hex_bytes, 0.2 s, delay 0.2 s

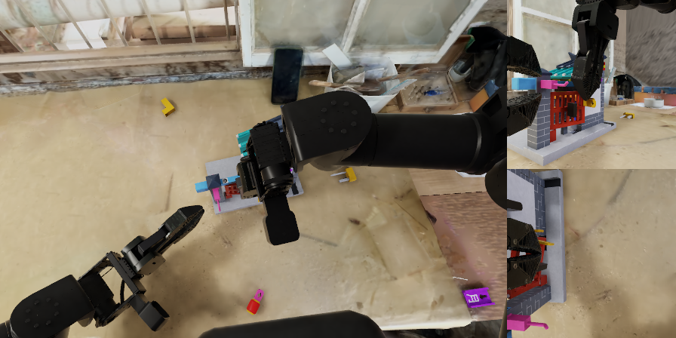R -3 618 212, -11 99 11, -97 -8 -25, 0. L -120 598 167, 72 1 69, -1 100 -1, 22. Camera 718, 0 91 40, 100 0 0

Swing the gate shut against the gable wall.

7EC7EF807800800800FFF800800800800800800C15
